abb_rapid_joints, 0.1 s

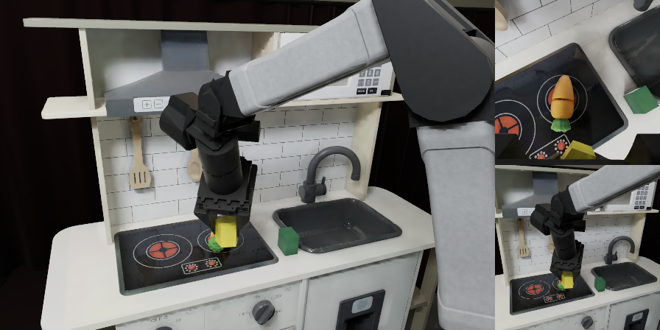R joints 31 107 80 -44 29 56, 365 159 77, 49 -28 -83, -49 -87 0, 35. Camera -153 330 412, 86 -34 -37, -36 -93 3
MoveAbsJ [30.9,107.0,79.7,-44.2,29.2,55.5], vmax, fine, tool0;
g_MoveTo 34.6;

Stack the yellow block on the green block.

MoveAbsJ [26.2,100.4,77.7,-46.4,27.2,49.9], vmax, fine, tool0;
g_MoveTo 21.5;
